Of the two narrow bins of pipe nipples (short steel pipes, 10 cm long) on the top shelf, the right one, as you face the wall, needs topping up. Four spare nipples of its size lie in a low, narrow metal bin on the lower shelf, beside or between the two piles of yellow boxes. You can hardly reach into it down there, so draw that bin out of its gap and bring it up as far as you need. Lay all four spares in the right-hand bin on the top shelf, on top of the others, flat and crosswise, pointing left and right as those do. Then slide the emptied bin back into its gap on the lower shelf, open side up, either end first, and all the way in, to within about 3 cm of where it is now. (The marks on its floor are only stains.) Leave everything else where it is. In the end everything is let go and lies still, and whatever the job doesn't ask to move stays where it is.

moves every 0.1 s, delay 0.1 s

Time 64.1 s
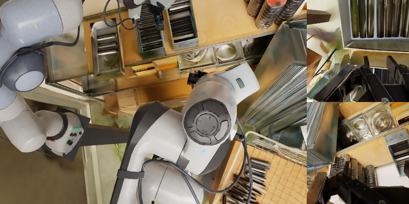C577 R520661296516588545406501533087e457617160 L469718372501599487487513598036e385612303

L443485487504500500500
L441485486503500500500
L440485485503500500500
L436486485504500500500
L444486487504500500500
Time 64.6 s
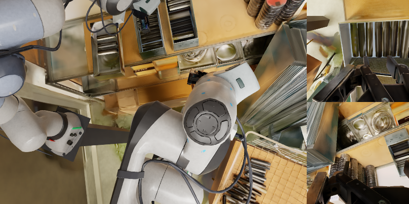C577 R520661296516588545406501533087e457617160 L453718370501599489488511599036e377604298

L442487486504500500500
L441488485503500500500
L436490484503500499500
L445489486503500499500
L443490485503500499500
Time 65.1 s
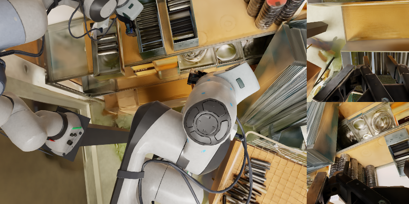C577 R520661296516588545406501533087e457617160 L438718368501600491489509599036e369599292

L442491484504500499500
L439493483504500499500
L447493484503499499500
L446495483
L445497483503500499500
